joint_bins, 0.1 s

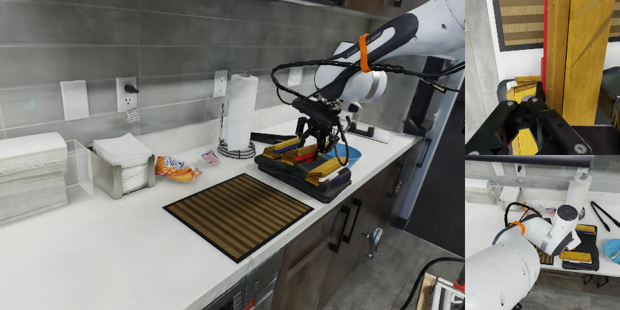R joints -12 3 -16 -128 9 142 64, 512 -260 163, 18 0 -98, 97 -17 17, 58. Camera 181 638 538, 52 -75 -41, -79 -60 11

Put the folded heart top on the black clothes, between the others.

123 136 128 139 132 124 121 53
